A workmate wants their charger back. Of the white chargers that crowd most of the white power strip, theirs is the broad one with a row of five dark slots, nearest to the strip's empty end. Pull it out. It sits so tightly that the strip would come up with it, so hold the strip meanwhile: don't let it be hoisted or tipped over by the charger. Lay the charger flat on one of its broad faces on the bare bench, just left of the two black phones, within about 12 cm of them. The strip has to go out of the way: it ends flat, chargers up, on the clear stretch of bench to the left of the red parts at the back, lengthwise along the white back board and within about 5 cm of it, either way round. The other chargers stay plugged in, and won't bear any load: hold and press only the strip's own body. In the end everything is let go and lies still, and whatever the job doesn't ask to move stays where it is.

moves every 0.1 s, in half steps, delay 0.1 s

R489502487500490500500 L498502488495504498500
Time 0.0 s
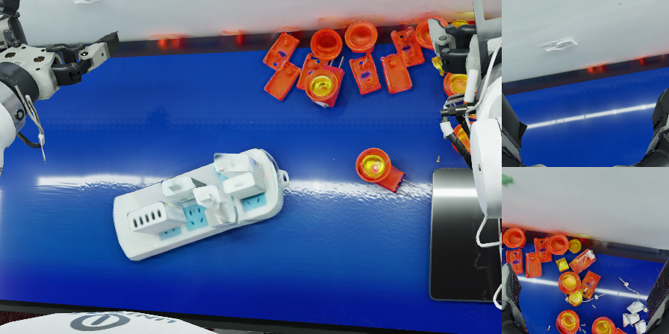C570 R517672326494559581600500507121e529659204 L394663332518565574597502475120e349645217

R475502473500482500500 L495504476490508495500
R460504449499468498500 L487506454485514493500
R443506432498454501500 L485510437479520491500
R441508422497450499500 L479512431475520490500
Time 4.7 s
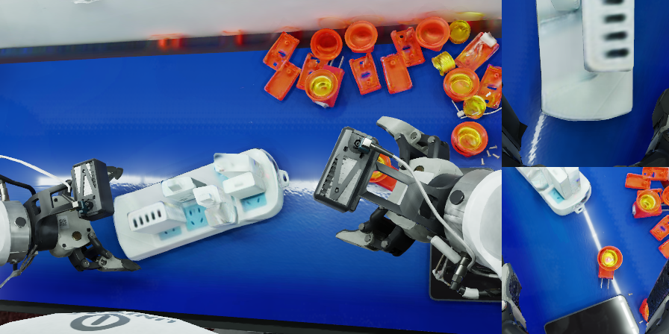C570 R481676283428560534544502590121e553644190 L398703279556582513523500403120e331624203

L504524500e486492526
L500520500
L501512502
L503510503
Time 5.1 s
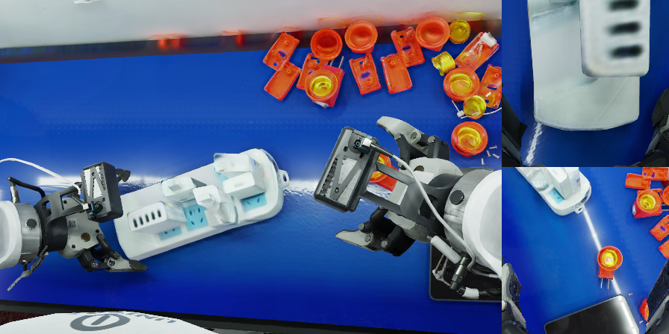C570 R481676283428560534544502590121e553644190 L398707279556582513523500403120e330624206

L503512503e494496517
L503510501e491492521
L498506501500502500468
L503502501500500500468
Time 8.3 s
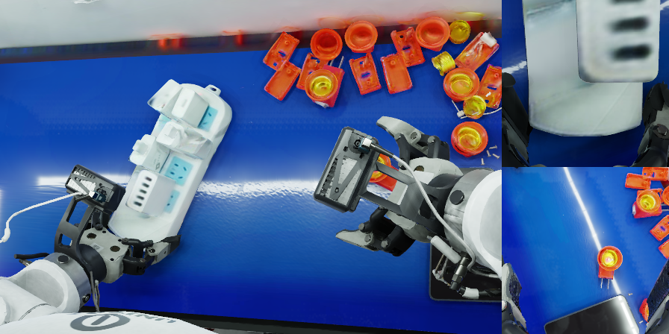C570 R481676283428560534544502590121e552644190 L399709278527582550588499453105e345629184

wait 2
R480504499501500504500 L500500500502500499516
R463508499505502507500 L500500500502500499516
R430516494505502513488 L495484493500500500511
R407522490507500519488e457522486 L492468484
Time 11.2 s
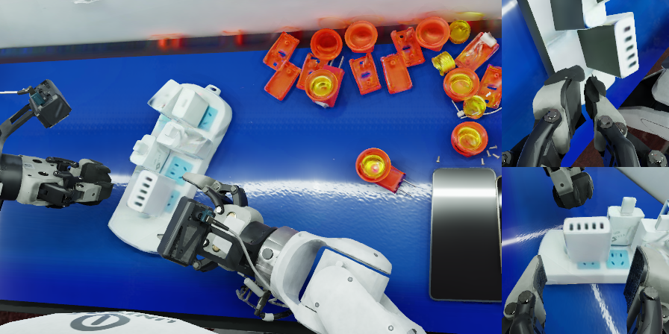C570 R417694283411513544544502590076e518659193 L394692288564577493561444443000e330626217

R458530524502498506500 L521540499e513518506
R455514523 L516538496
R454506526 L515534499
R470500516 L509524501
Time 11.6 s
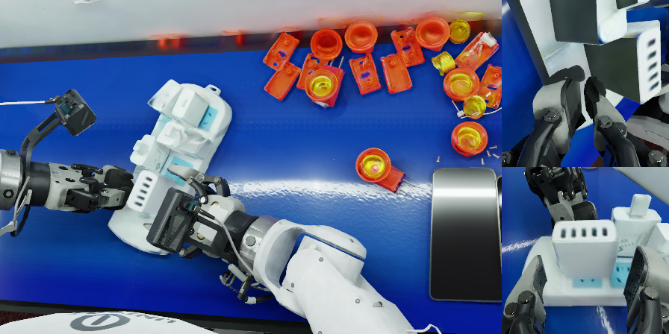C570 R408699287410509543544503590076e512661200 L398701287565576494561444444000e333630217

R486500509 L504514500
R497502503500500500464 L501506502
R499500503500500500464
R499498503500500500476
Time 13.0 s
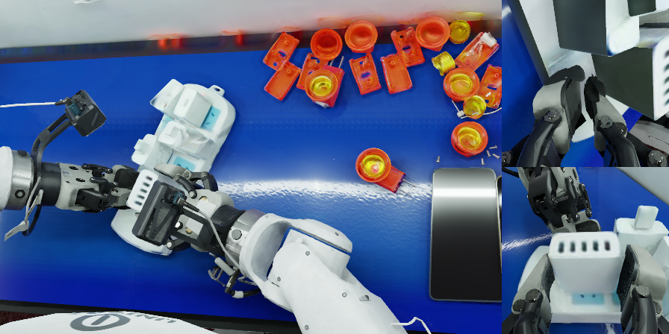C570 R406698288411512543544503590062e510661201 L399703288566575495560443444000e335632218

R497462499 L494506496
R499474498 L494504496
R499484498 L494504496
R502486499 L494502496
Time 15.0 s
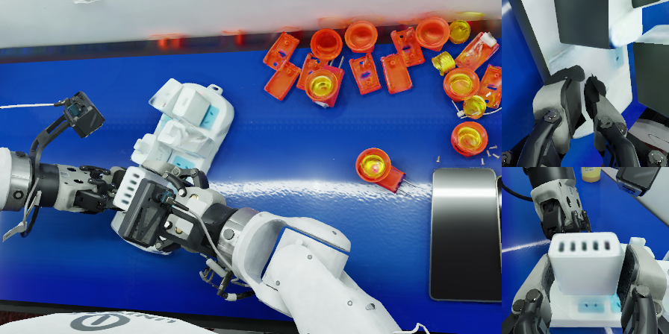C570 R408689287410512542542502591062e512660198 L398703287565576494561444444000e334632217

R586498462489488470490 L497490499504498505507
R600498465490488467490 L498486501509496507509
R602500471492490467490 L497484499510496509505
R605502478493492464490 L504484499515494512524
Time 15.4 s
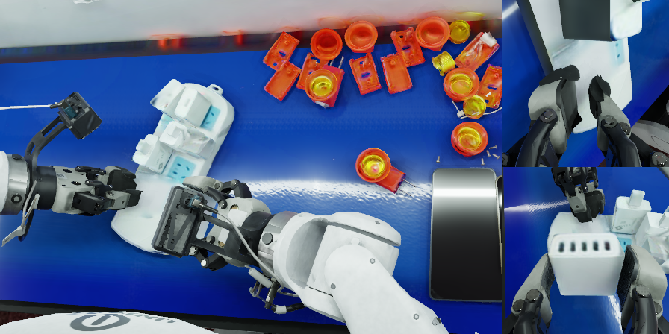C570 R426689279412535531534502594062e523658193 L398701287561579498565449444010e333630215

R605504478491490465490e586480513 L506486500519492512521
R606504480493490464490e597474526 L512488493520494514539
R611508482494488462490 L513490495523494515529
R606506482492490462490 L519490495525492514540
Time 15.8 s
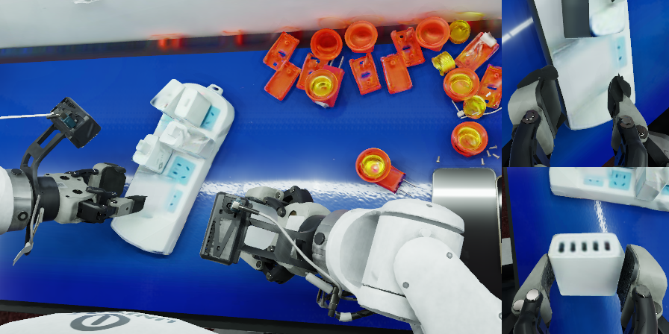C570 R449691273422559521527501596062e539654194 L398699287551585513573465442049e331627209

R607506484494490462490 L519492493523492515529
R593504485495492468490e578458531 L523492492522492513540
R581504487496492472490e574454532 L523494492522492513529
R560504490497494480490 L522496490515496507527
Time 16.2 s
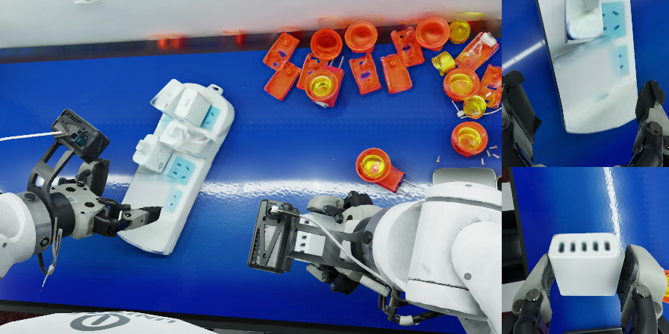C570 R470692268437577513521501598062e552647198 L400698287538587532581486443100e332626203

R541502495497496486490 L520496490510498503514
R521502499499498492490 L509496497505498502507
R506500504e512490508 L508498497
Re509492507 L504498500
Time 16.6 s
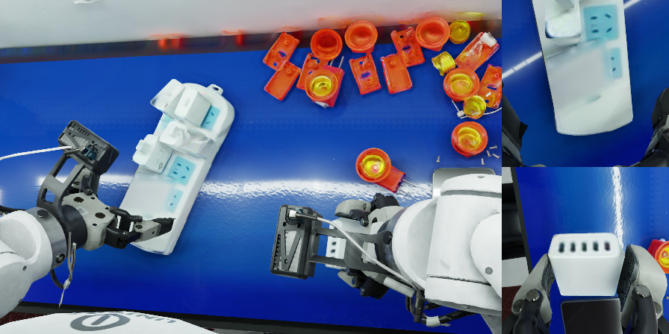C570 R477692267444582509518501598062e558643201 L402698285534586538582492443120e333627201

L504498500
L504498500
L504498500
L504498500
hold
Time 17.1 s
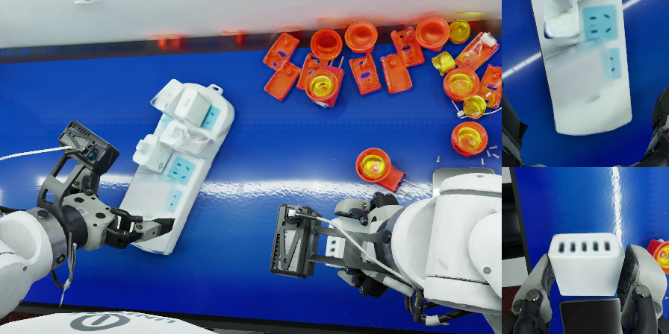C570 R477692267444582510518501598062e559642202 L402698285534586538582492443120e334627201

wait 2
R504504499500498494490 L507510512501496504500
R506508498500494487490 L511520524504490505500
R503510501499490481490 L518530532505486507500
R503512501500488477490e503500561 L520538537503482509500
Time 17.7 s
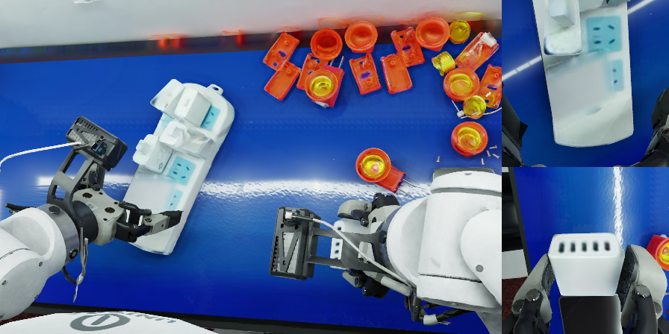C570 R479693267450586508515500599062e559643205 L404700288530586541585496447120e337631202

R503512501502488476490e506496568 L523538534501488504500
R510514503500486472490 L519536529
R507516502501486474490 L508530523
R501514504500488477490e506480581 L506520515
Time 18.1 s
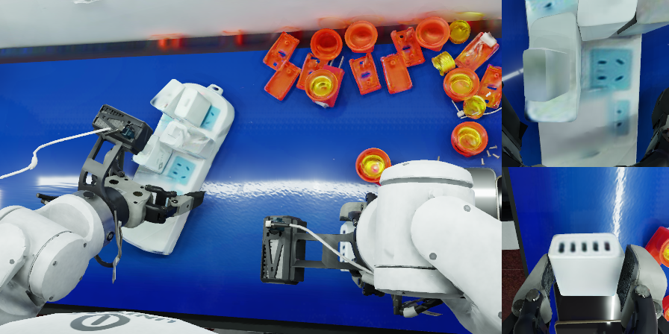C570 R481696267467594504507499600062e558643217 L408707294524587544588499453120e344640205

R504518500499488475490e521454609 L503510508501500502469
R515520507502484471490 L501504504501500502469
R513520506502484471490 L498502501500500500479
R511520507502486471490e487440614 L498502501500500500483
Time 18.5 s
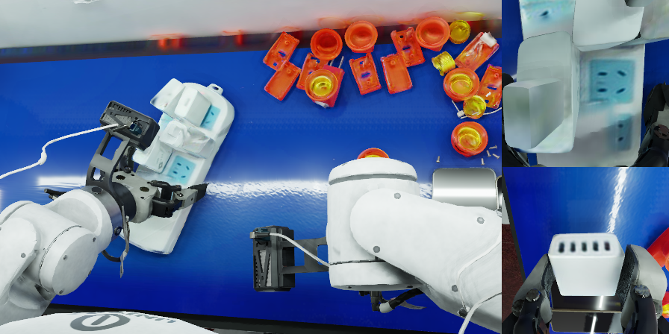C570 R482699266484599500498499600062e559637235 L408709296524586544588500453107e345641207

R509516507503488473490 L495502504500506500483
R510516509504490475490 L495500508500510500483
R507522506502494478490 L486500520500518500490
R508530505503496480490e459472562 L481500530501526502490
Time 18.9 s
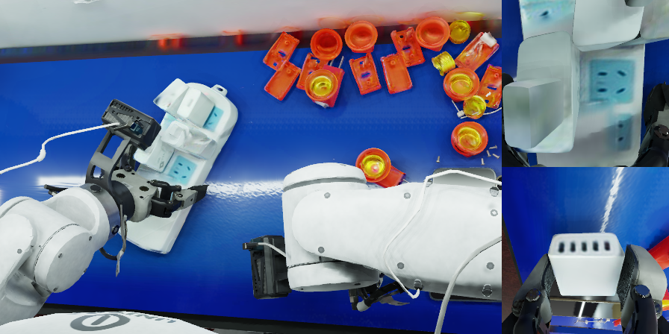C570 R484703267502600500492500600062e555628254 L409709296528586542585498448107e344640208

R506532504502498489490 L472500540501530504490
R501528504 L471500543501532502490
R500522500e488484519 L470500545503532501490
R499518496e488476526 L469500548503532503490
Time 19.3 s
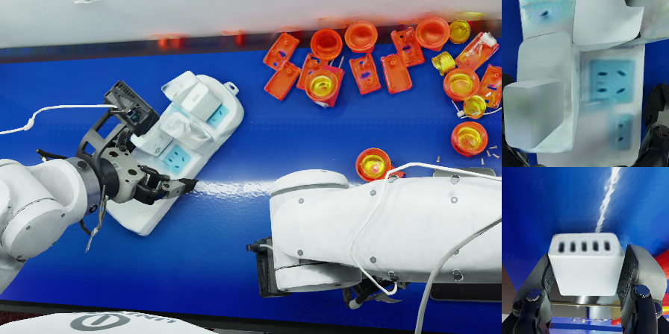C570 R485708268508600501491499600062e550625260 L406709302538586534570498429107e340638216

R503510503 L470502545501534504490
R501506504 L472500545501534502490
R498502501500500500517e489476521 L472500545501532502490
R498500501500498500517e487468528 L472502545501532504490
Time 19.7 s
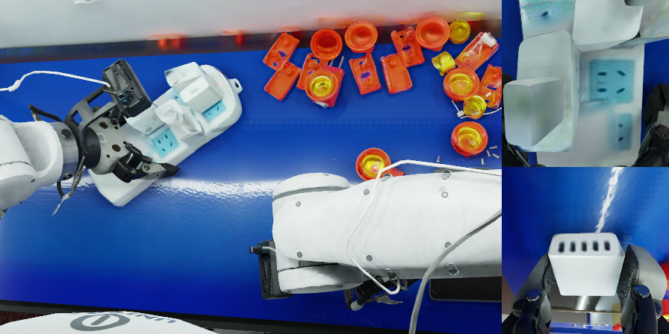C570 R485710267508600501492500600063e549622263 L402709310545586523549498413107e338635227

R503500503501498497514 L474502544501534504490
L475500543501534502490
R500488500e492472518 L474500544501532502490
R500474500e494460524 L474500544501532502490e508474574
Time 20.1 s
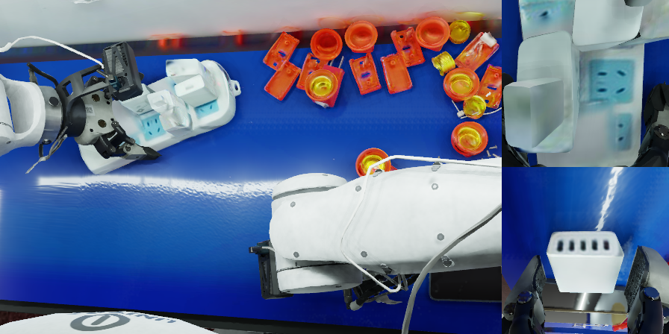C570 R485710267509600501492500600078e547618267 L399709318549586511524499403107e340633239

R500458504 L475500543500532500490e493436596
R499450503 L471502543501534502490
R500446504499502515500e536448493 L465502538500530506490
R501444508500506530500e568440471 L466502534501524508490
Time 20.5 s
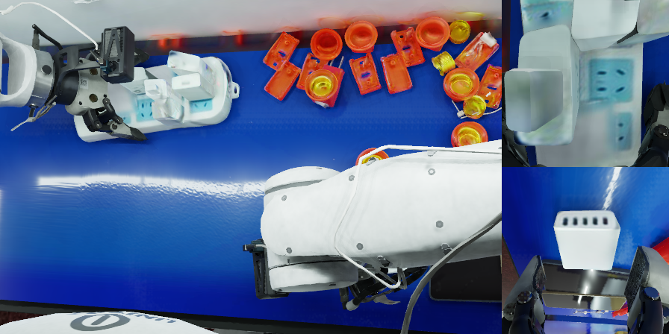C570 R485702267507600501492500600078e549611268 L397709326553585499499499400107e341624256

R511442513501508532500 L473502525503516508490
R512444508498510530500 L480502516502508506490
R507464506501506519500 L488502509
R505470507500504517500 L491502505e504480518
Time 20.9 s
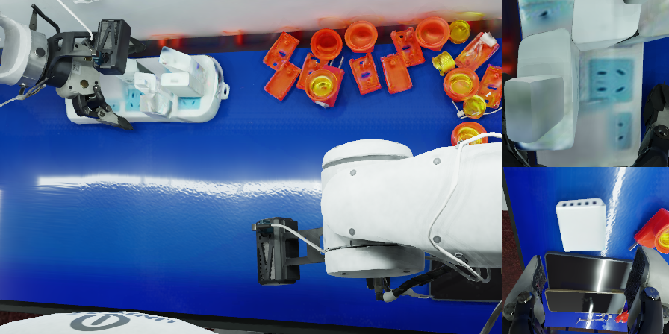C570 R486693269486599500498499600078e563601259 L394709329551586494488499401106e344616266

R501468504499504522500 L493502505e504476518
R507468508501508519500 L490502502
R503482503500504511500 L490502502
R501484502499502509500 L492502501
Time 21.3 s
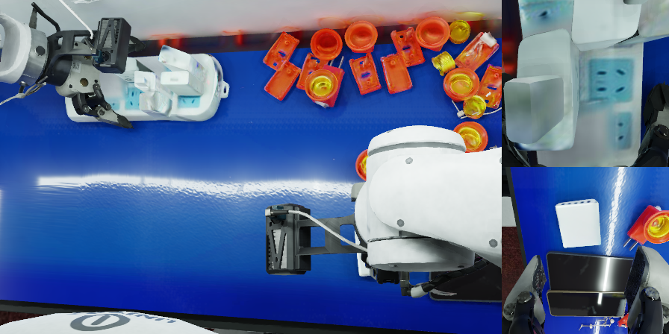C570 R487688270474596501502500600078e570599250 L394709330551586494488500401106e345613268

R500482500500502511500 L492502501e504484511
R503482503500502511500 L492502501e506480515
R503484501500502511500 L492502501
R501484502502502510500 L494502500
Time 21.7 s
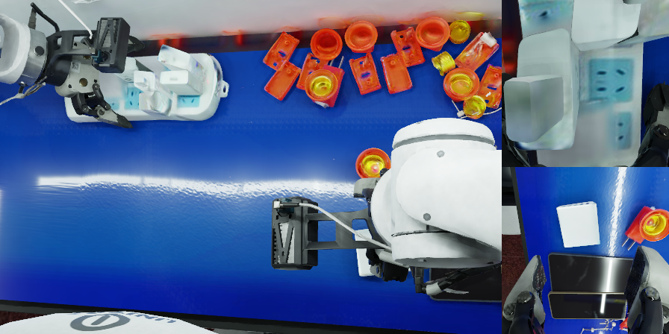C570 R487685270467594501504501600078e574598245 L394709330551586494489500401106e345611269

R501484502502502510500 L494502500
R501486502500502506500 L494502502
R500494500 L494502502e506488511
L494502500e506488511
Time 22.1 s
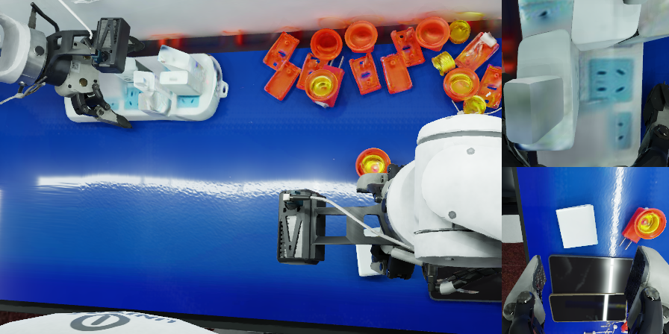C570 R487683271462592502506500600078e576597241 L393709330551586494489500401106e345610270

L494502500
L496502500
L496502500
L496502500
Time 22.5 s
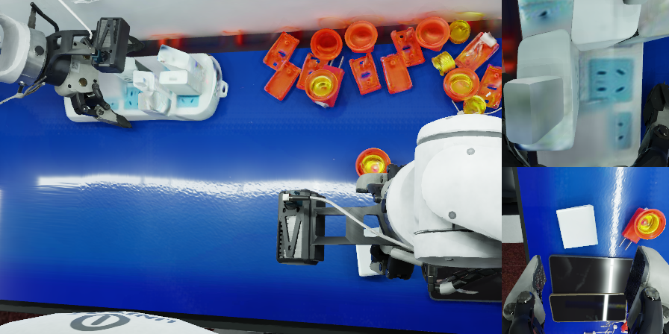C570 R487683271462592502506500600078e576597241 L393709330550586494489500401106e345609271

L496502500
L496502500
L496502500
L496502501
L496502501
L496502501
L496502501
L496502501498500501514
L496502501498500501514
L498500501500500500511
L504498500
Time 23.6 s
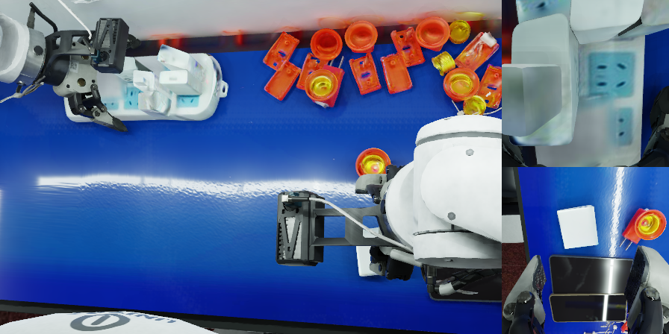C570 R487683271462592502505500600078e576597241 L392709330549587493489499401118e346609271

L504498500
L504498500
L503498501
L496484500
L487472500
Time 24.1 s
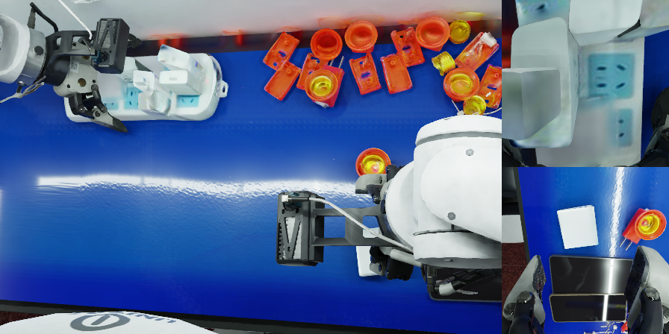C570 R487683271462592502505500600078e576597241 L392709330549587493488499401118e345608271

L477444500
L472422500500498496500
L475402495502490482500e446440464
L479394484502482471500e440440448
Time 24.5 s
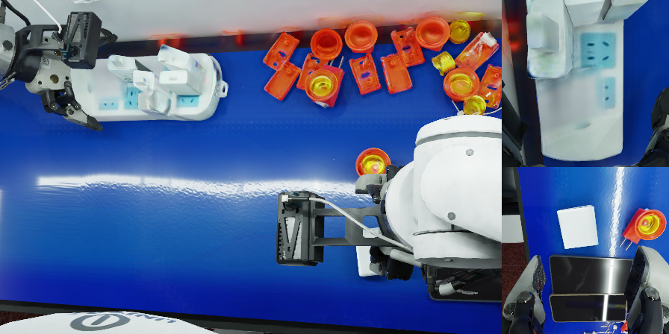C570 R487683271462592502505500600078e576597241 L387698328552585494490499401118e339602267

L480416480501484478500
L488436485500488483500
L500464494500496489500
L503482501
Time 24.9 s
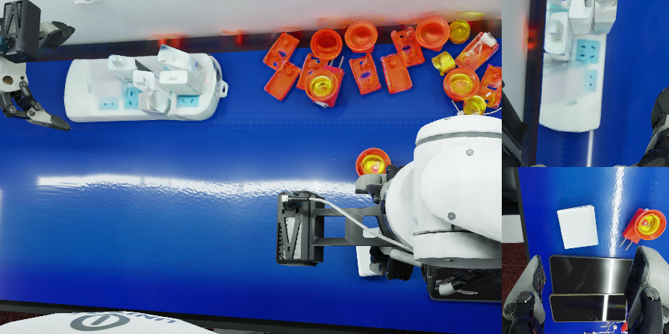C570 R487683271462592502505500600078e576597241 L383684325563577500500500400119e330594258

L505492502
L505492502
L503494503
L503494503
L503494503
L503494503
L503494503
L503494503
L503494503
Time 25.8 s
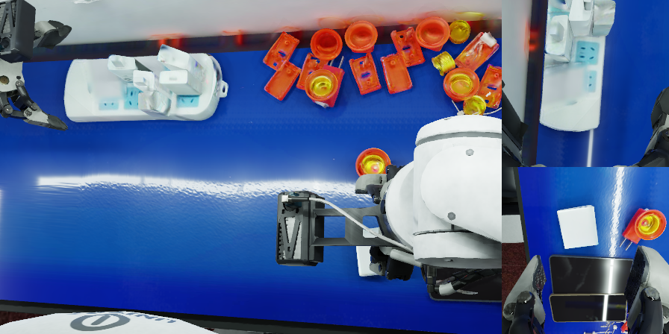C570 R487683271462592502505500600078e576597241 L383683325564577500500500400119e329594258

L503496501
hold
hold
hold
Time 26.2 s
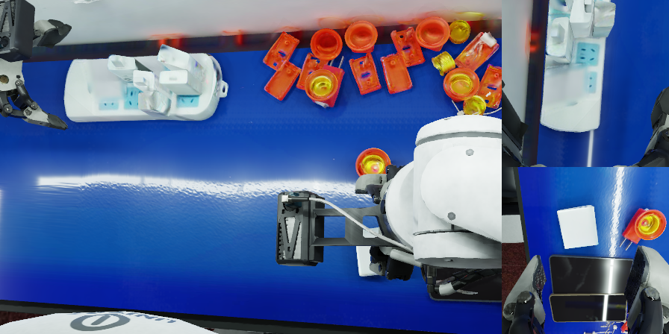C570 R487683271462592502505500600078e576597241 L383682325564576500500500400119e329594257

hold
hold
hold
hold
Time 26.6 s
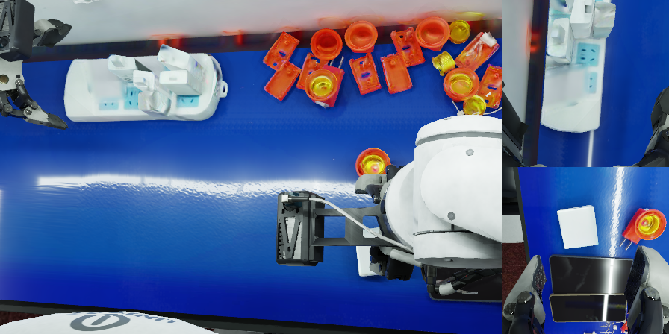C570 R487683271462592502505500600078e576597241 L383682325565576500500500400119e329594257

hold
hold
hold
hold
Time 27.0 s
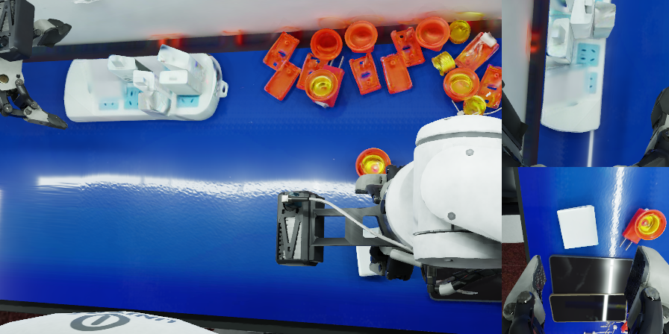C570 R487683271462592502505500600078e576597241 L383682325565576500500500400119e329594257

hold
hold
hold
hold
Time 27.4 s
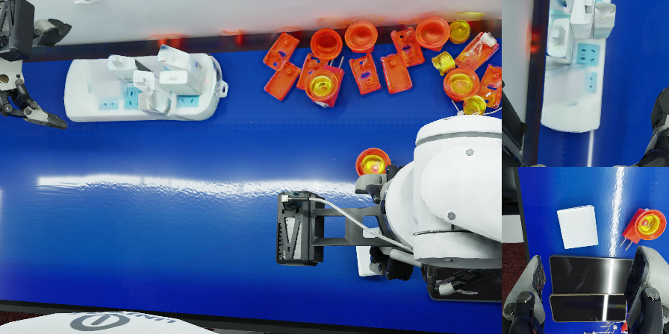C570 R487683271462592502505500600078e576597241 L384682325565576500500500400119e329594257

done
